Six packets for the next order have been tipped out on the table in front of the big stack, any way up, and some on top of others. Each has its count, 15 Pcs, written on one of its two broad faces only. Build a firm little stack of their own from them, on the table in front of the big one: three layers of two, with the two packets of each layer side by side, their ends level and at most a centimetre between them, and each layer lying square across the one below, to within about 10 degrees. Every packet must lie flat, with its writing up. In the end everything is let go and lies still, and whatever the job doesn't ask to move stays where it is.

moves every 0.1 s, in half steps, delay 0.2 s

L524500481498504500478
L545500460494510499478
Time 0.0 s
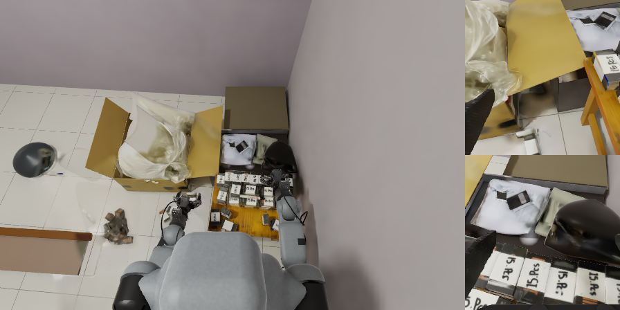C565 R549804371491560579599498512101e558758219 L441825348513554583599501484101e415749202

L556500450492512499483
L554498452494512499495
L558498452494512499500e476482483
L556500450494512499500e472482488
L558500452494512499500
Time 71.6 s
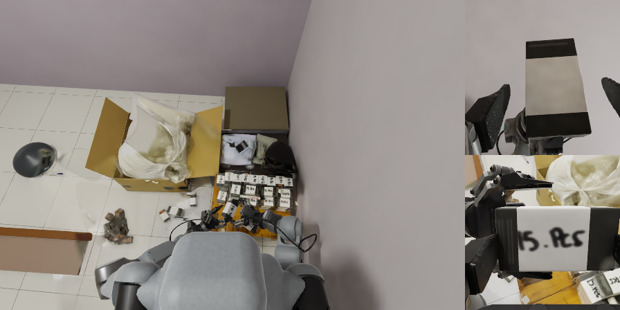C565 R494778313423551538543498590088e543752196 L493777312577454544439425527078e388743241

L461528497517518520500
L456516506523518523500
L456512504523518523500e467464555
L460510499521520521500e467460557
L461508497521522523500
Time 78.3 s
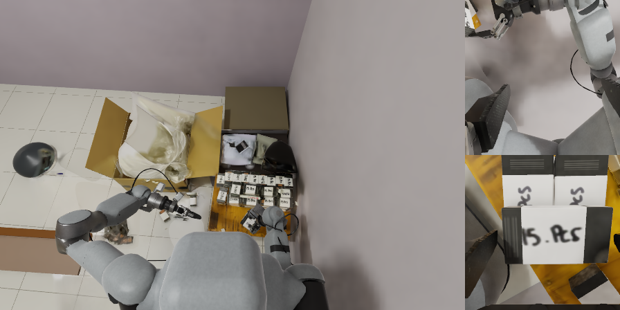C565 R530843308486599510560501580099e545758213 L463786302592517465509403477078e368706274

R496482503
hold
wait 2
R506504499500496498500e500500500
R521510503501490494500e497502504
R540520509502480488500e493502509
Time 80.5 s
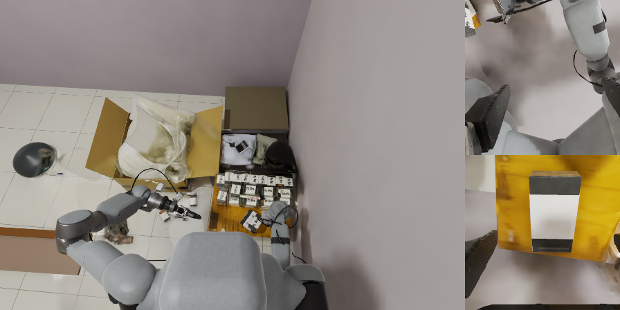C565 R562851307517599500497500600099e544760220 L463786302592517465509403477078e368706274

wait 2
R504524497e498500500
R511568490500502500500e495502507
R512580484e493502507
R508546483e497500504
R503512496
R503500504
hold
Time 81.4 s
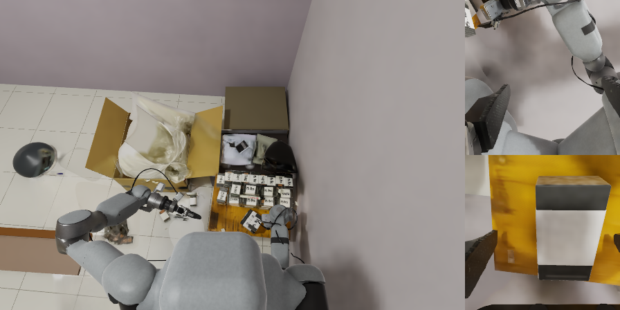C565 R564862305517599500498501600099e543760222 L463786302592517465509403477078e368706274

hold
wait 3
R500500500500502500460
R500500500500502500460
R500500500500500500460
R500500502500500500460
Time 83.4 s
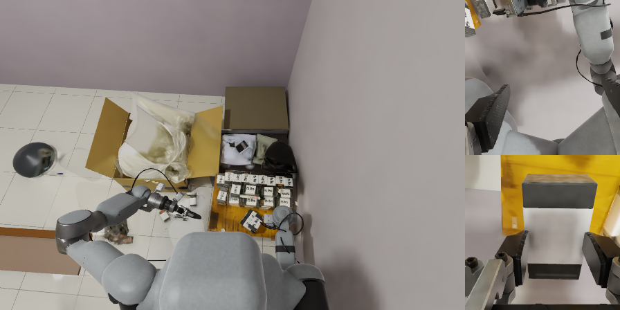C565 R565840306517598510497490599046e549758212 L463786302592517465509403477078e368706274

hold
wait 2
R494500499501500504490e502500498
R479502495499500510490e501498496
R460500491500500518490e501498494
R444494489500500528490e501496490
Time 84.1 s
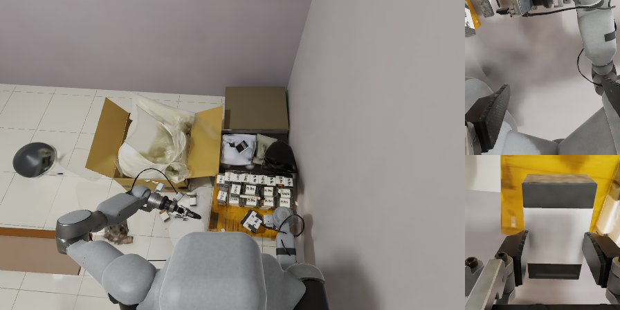C565 R562840305514599510497490599046e550757209 L463786302592517465509403477078e368706274

R430488489501500534490e500496488
R424478492503500538490e500496486
R414468491504500542490e500494484
R414458493506500544490e502494482
R417446499508500543490e502494482
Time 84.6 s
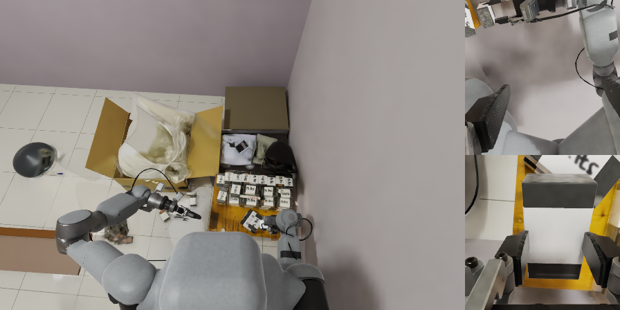C565 R542836303481598512500488599046e550756206 L463786302592517465509403477078e368706274

R425440500508500541490e500494484
R434436503509498537490e500494486
R444436503508498533490e500494486
R456442502508498529490e500494488
R470454504509500521490e501496490
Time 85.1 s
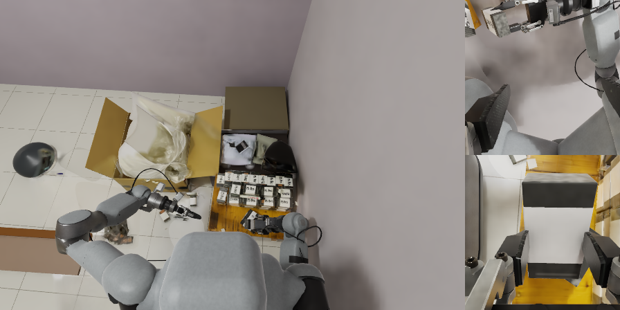C565 R521821303447583517505482598046e550755203 L463786302592517465509403477078e368706274

R486474502506500511490e501496492
R496490501e502498498
R500498502
hold
hold
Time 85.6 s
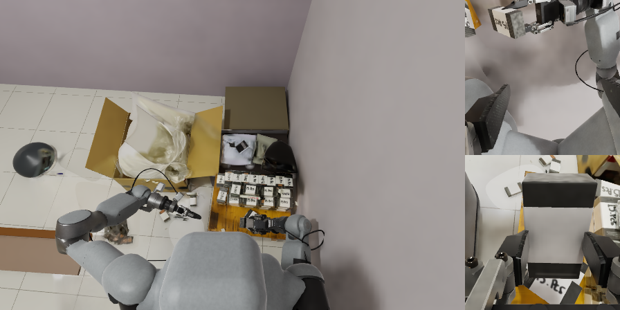C565 R517815303439576520506479598046e550754201 L463786302592517465509403477078e368706274

hold
R486496500501498506490e500500500
R445488497503494520490e496500501
R398476492505490538490e492502501
R363458486505490554490e490502501
R352442484507492564490e488502502
R361430486507494568490e488502504
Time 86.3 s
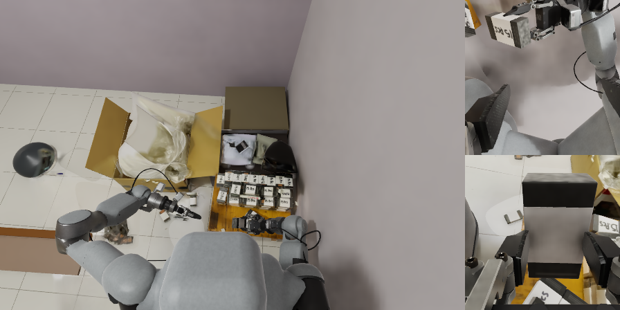C565 R503810302424562519506477597046e549754201 L463786302592517465509403477078e368706274

R384424489505500564490e489502506
R415430497502504556490e488502504
R441444500500506544490e490502503
R468468500500504526490e494502503
R486488500499502510490e496500503
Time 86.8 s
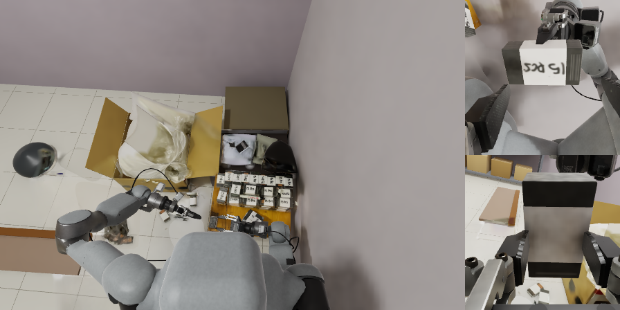C565 R473790301403508522520478596046e546754202 L463786302592517465509403477078e368706274

R496498501
hold
hold
hold
L520502495500500498523
L535502489500500498523
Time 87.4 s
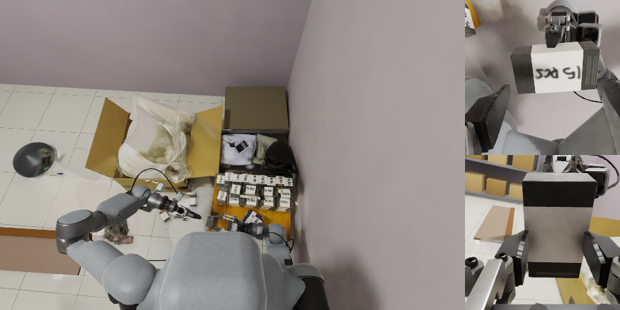C565 R471788301403504523521479595046e546754202 L463786302592517465509403477078e368706274

L543500486500502498517
L527498490500502498505
L521498493e506494517
L521502493e507492519
L521502491
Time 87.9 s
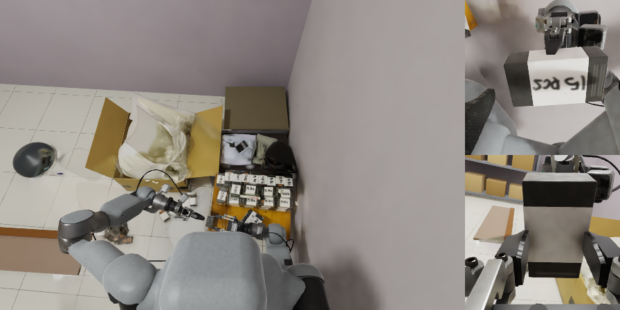C565 R471788301403504523521479595046e546754202 L469787300592516466508403477100e369707275

L519500493
L518500496
L517500494
L519500493e508496517
L515500494e509494519
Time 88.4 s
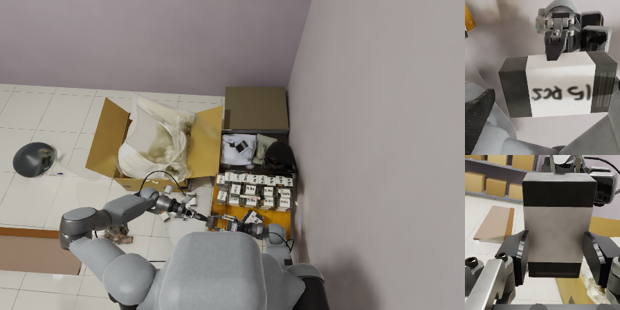C565 R471788301403504523521479595046e546754202 L473788299592517465509403477100e370706277

L507500495
hold
hold
hold
L502498500500500498469
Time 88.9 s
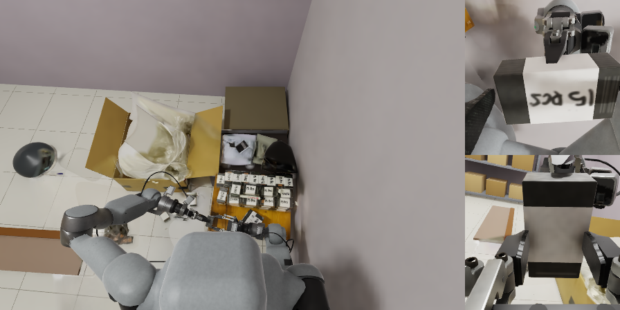C565 R471788301403504523521479595046e546754202 L474788298592516465508403478100e371705279

L502500500500500498469
L500502500498500500477
L500500500498500500484
L500500500500500500484
L500500500500500500484
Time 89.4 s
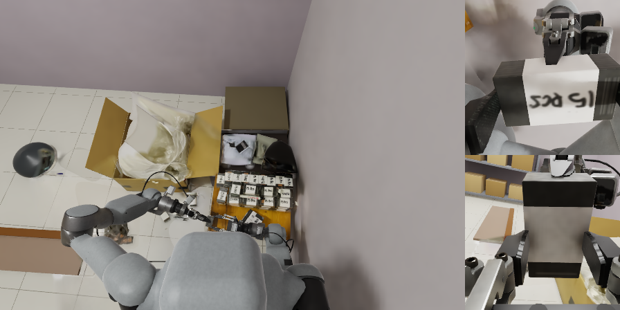C565 R471788301403504523522479595046e546754202 L475788298592516465508403478087e371705279

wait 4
R502500500500500500540
R502500500500500500540
R502500500500500500540e533500504
R502500500500500500530e533500504
R500502498500498500517
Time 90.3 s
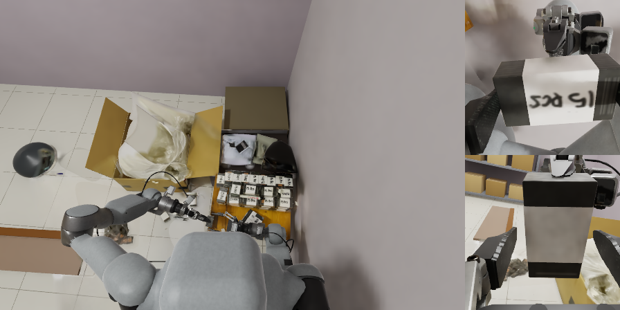C565 R471788301403504523522479595083e546754202 L475788298592516465508403478087e371705279

R498498502500500502508
hold
hold
hold
hold
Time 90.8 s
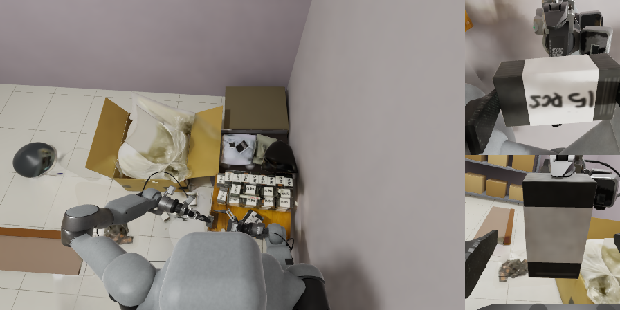C565 R471788301403503522521479595099e549754202 L475788298592516465508403478087e371705279

hold
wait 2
R513522488493498493500e487498494
R538562465479496483500e459494483
R546570455475498481500e451492478
R531536478487502492500e472494486
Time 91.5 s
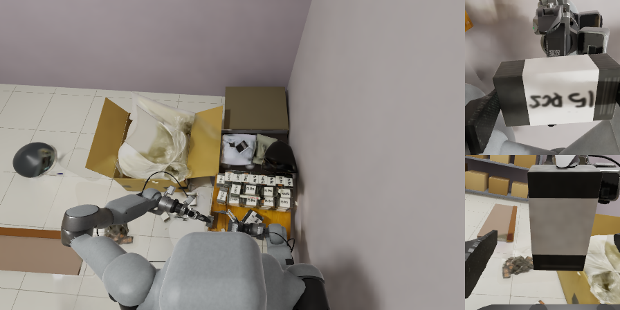C565 R474794297402510519518484597099e548754201 L475788298592516465508403478087e371705279

R509508495
hold
hold
hold
hold
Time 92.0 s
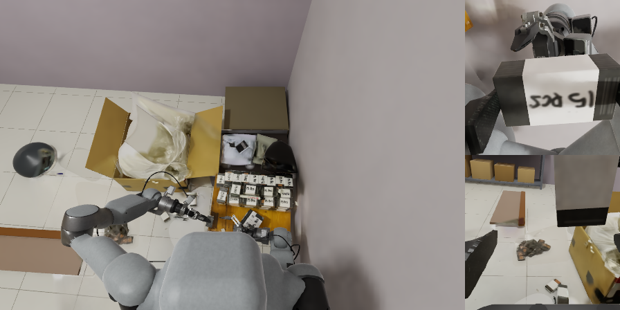C565 R477798294403515520518489598099e544752198 L475788298592516465508403478087e371705279

R504530467498500498500e508492483
R507584402493498495500e526478454
R510598376489498495500e531472445
R505558419492498497500e518482467
R501514478
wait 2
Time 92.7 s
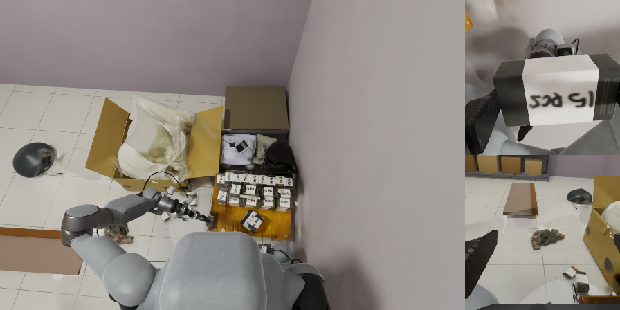C565 R479812277403518518517492598099e547749191 L475788298592516465508403478087e371705279

hold
L490500501
L482498504
L463500509
L449500513
L470520520494490513490
L501536526487480526490e487476496
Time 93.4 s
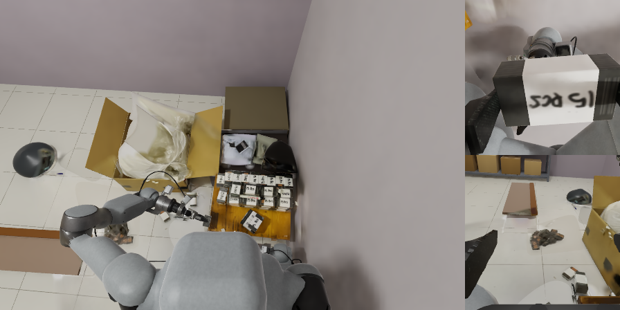C565 R479812277403518518517492598099e547749191 L469787299592515464507403478087e370704279

L529534518486478528490e488476498
L538530509485480526490
L543528506485480526490
L547528508485480526490
L549526507485480526490e502486512
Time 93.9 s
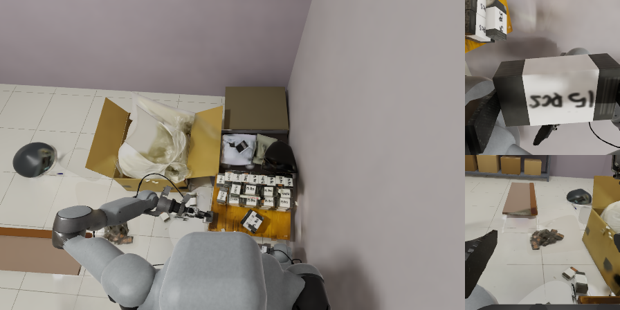C565 R479812277403518518517492598099e547749191 L474798306591536480536407494087e368700278

L549528505485480526490e507486519
L549528504485480526490
L551526503485480526490
L551528503485480526490
L554524509487480526490
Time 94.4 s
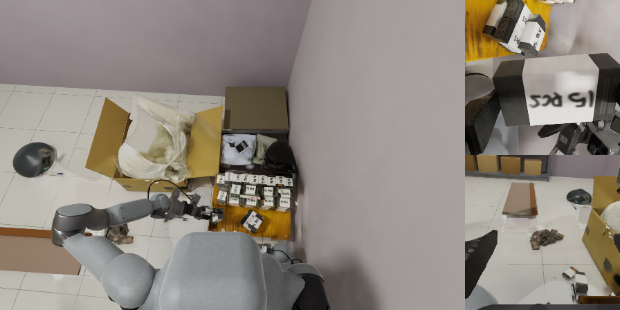C565 R479812277403518518517492598099e547749191 L484808309582557492558420517087e369700281

L554526509487480526490
L556524509487480524490
L553526507487480524490
L551528507485480526490
L553530505485480526490
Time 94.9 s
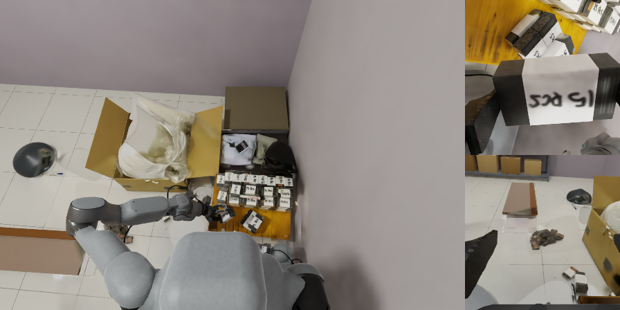C565 R479812277403518518517492598099e547749191 L495817312565576499570440539087e378705288

L554530509485480526490e561566518
L548534510486480528490e566578507
L550534511485476526490
L552532511485476524490
L548536512485478526490e592562512
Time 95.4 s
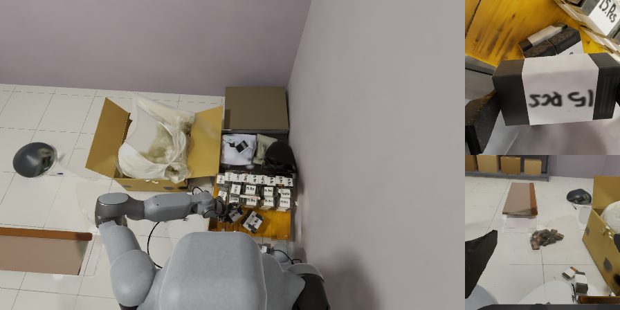C565 R479812277403518518517492598099e547749191 L506826314543590498573466559087e393718295

L528522510492486517490e555556489
L529520506494486513490
L521528507490484517490
L533524506490486515490e568540493
L515514508495492509490e537540477
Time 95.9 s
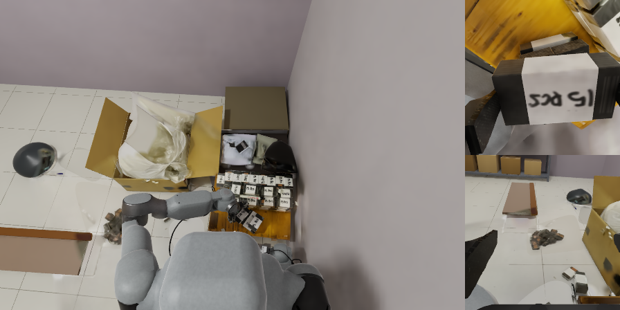C565 R479812277403518518517492598099e547749191 L514833316527596495568485572087e410729297

L510514503495492507490
L508516503495492509490
L515514504497492508490e538530481
L508514503495492509490e533534473
L512514496493492505490
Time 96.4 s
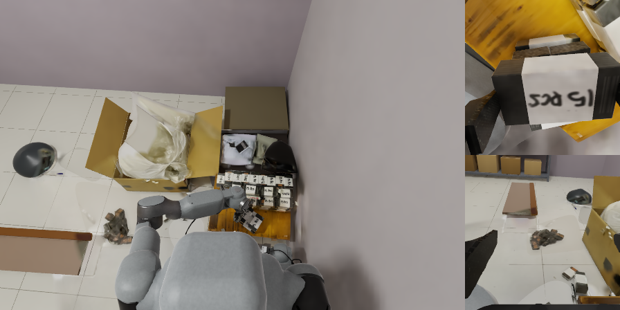C565 R479812277403518518517492598099e547749191 L516837318518598493564493576087e421735295

L510512503495492507490
L506512503497492508490e532518486
L506508501e520516485
L505504495
hold
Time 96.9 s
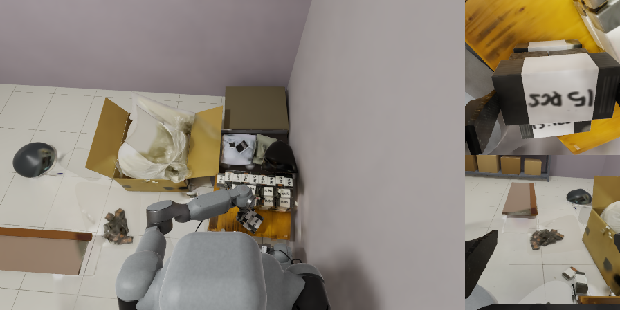C565 R479812277403518518517492598099e547749191 L519840318513599491560500580087e428740292

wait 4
L504516497
L507528495
L507530491
L503526494500502500490
L503520496e509516481
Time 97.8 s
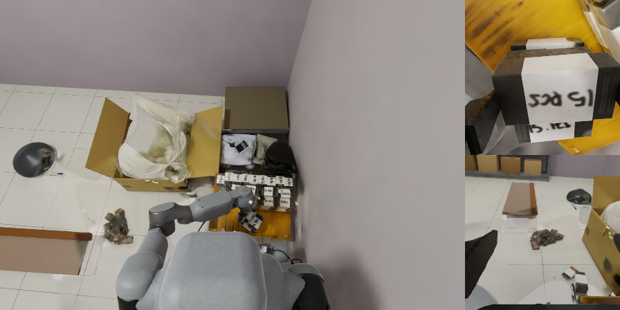C565 R479812277403518518517492598099e547749191 L520844317514599490559500581087e430742290

L502518498e509516481
L507516493
L504514497
L504514499
L502512500
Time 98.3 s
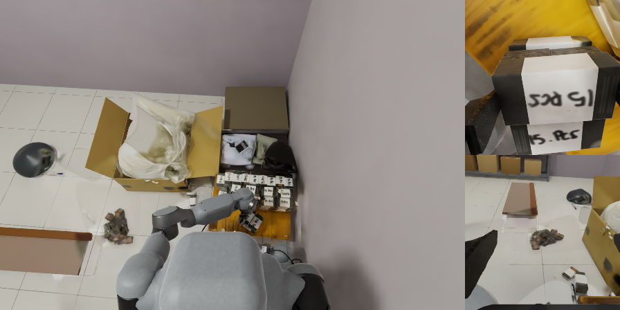C565 R479812277403518518517492598099e547749191 L521848316514599490559500580087e433744287

L500506500
hold
hold
hold
L500500502500502498515
L500500500500500498515
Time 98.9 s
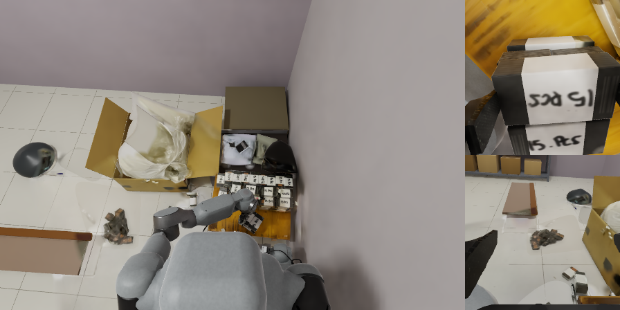C565 R479812277403518518517492598099e547749191 L521849316514599490559500580087e433745287

L498486500500500500512
L498472500
L501446504
L499426506
L501406508
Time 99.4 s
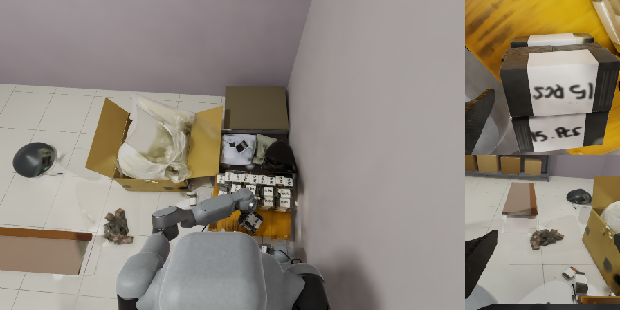C565 R479812277403518518517492598099e547749191 L520845315513599489560501580100e431743288

L503394510
L505432509
L507472507
hold
hold
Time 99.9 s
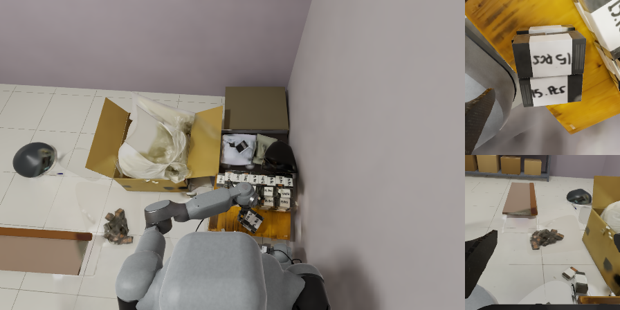C565 R479812277403518518517492598099e547749191 L520828316514598490560500580100e427739292

hold
hold
hold
hold
hold
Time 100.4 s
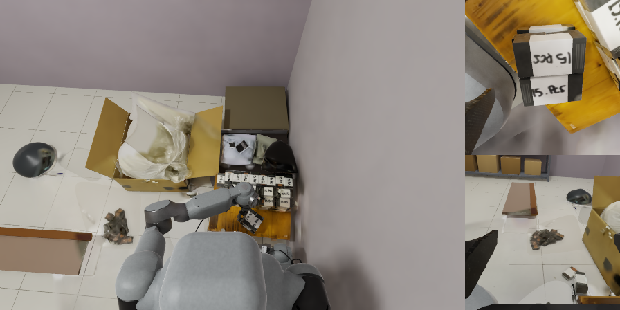C565 R479812277403518518517492598099e547749191 L520828316514598490560500580100e427739292

hold
hold
hold
hold
hold
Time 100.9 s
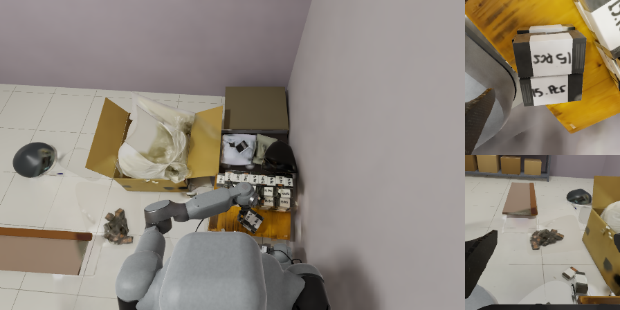C565 R479812277403518518517492598099e547749191 L520827316514598490560500580100e427739292

hold
hold
hold
hold
hold
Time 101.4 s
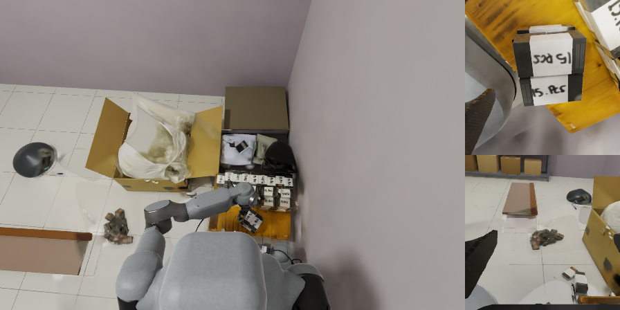C565 R479812277403518518517492598099e547749191 L520827316514598490560500580100e427739292

done
